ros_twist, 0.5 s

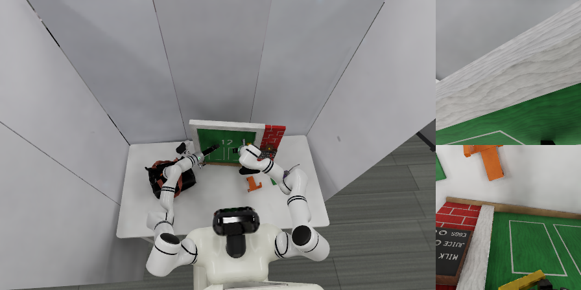R 504 -80 257, 53 2 -85, -4 100 0, 0. L 540 39 239, 61 -67 -43, -5 -57 82, 0. Camera -85 50 1371, 49 -1 -87, -6 -100 -2

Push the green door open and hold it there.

right_twist: {linear: {x: -0.056, y: -0.001, z: 0.059}, angular: {x: -0.01, y: 0.03, z: 0.00}}
right_gripper: {position: 0.026}
left_twist: {linear: {x: 0.013, y: -0.005, z: -0.001}, angular: {x: 0.00, y: 0.01, z: 0.05}}
left_gripper: {position: 0.000}
